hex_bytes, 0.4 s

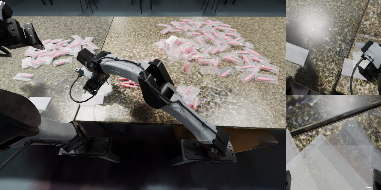R -269 518 402, -45 88 17, 36 1 93, 93. L -393 234 338, -17 87 47, 93 -1 36, 98. Camera 548, -1 83 55, 100 2 0

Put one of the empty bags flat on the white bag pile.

8158205EF7F57F381A0B3800800800800800800000
